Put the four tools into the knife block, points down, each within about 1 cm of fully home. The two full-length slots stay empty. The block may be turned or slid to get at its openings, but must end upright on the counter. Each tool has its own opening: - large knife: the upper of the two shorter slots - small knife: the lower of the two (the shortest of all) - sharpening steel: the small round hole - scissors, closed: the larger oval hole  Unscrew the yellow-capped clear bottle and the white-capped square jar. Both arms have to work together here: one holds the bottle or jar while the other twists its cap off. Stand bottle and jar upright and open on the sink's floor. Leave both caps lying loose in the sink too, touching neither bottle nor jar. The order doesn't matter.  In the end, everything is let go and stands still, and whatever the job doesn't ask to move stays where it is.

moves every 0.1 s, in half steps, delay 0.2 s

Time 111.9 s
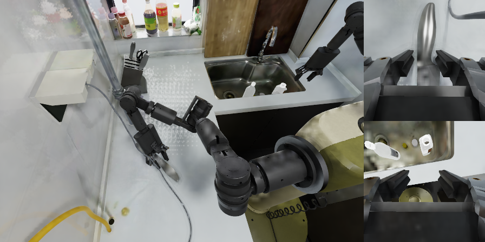C555 R673670440501599513600500497058e730622419 L479701324532588465436493424045e513653352

L500500500500500500467
L500500500500500500470
L500500500500500500470
L500500500500500500470
L498484513
L498466526
L497472552500516500490
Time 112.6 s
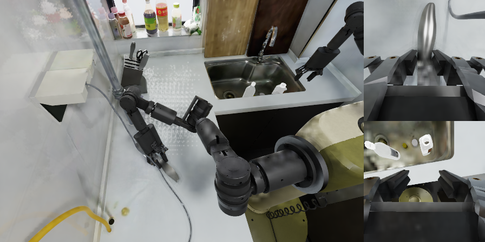C555 R673670440501599513600500497058e730622419 L479700325532588465435493424031e514653352

L496484573500532500490
L499492583500544500490
L499496585500550500490
L498498585500550500490
L498498585500550500490
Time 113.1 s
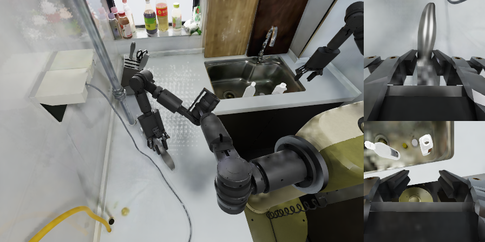C555 R673670440501599513600500497058e730622419 L478695342522588458418493443031e518645356

L498498587502550499490e513488506
L498498587502550499490e506490504
L499500585500552500490
L499498585500552500490
L500508574500542500490
